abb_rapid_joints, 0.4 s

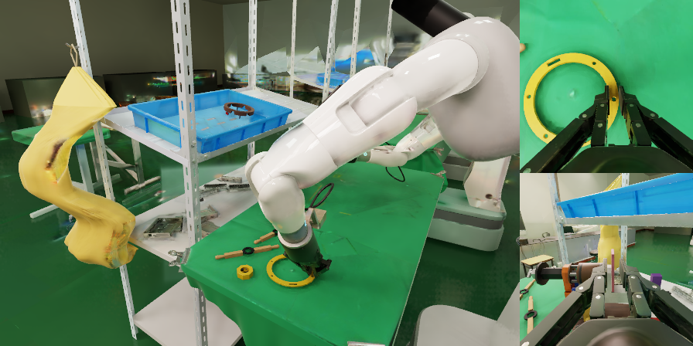R joints 31 -54 -45 68 18 -52 -77, 455 -67 209, 77 63 10, 64 -77 0, 17. L joints -94 19 108 -38 32 81 50, 215 346 23, 0 -58 -82, -100 -2 2, 14. Camera 2 988 551, 47 -81 -35, -86 -51 0
T_ROB_R: MoveAbsJ [30.7,-54.0,-45.1,67.9,18.4,-52.1,-77.2], vmax, fine, tool0;
T_ROB_R: g_MoveTo 17.1;
T_ROB_L: MoveAbsJ [-93.9,19.5,108.3,-38.5,31.6,81.1,49.8], vmax, fine, tool0;
T_ROB_L: g_MoveTo 13.5;

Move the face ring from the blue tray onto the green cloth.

T_ROB_L: MoveAbsJ [-94.0,19.4,108.1,-38.6,31.4,80.7,49.8], vmax, fine, tool0;
T_ROB_L: g_MoveTo 0.0;
